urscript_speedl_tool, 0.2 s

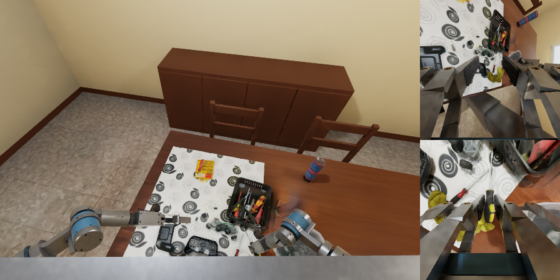R 202 992 239, -8 98 16, 90 0 44, 20. L -101 787 280, 65 72 23, 76 -63 -15, 48. Base. Camera 1040, 0 75 66, 100 0 0

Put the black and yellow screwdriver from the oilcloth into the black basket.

speedl(in_tool([0.009, 0.001, -0.161, 0.00, -0.05, -0.01]), a=5) # right
rq_move(255) # right
speedl(in_tool([0.000, 0.000, 0.000, 0.00, 0.00, 0.00]), a=5) # left
rq_move(120) # left
set_base([0.000, 0.000, 0.00])
